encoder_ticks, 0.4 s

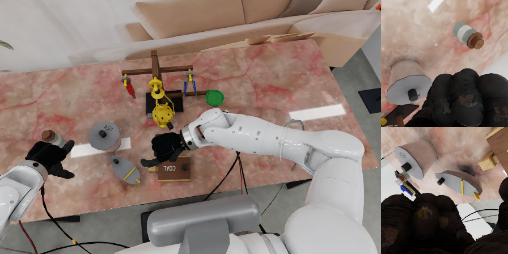R joints -38 -48 7 -100 -92 -29 -25, 336 49 143, -1 30 -95, 7 -95 -30, 72, tips -16 -103 206, -11 -195 204, 8 -122 130, 21 -121 123, 31 -118 111. L joints 143 -22 -120 -127 57 -2 -27, 358 376 169, -1 0 -100, 100 0 -1, 89, tips -47 89 190, -40 203 195, -1 122 125, 9 123 120, 18 125 100. Camera 78 -32 914, 40 -7 -91, -17 -99 0
1615,1506,2133,910,998,1714,1764,72,-16,-103,206,-11,-195,204,8,-122,130,21,-121,123,31,-118,111,3675,1800,684,607,2700,2020,1740,89,-47,89,190,-40,203,195,-1,122,125,9,123,120,18,125,100

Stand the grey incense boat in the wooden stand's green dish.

1657,1379,2069,980,827,1746,1710,83,-21,-99,206,-16,-200,204,8,-122,130,21,-121,123,31,-118,111,3674,1799,684,608,2700,2020,1741,89,-46,89,191,-40,202,196,-1,122,125,9,123,120,18,125,100
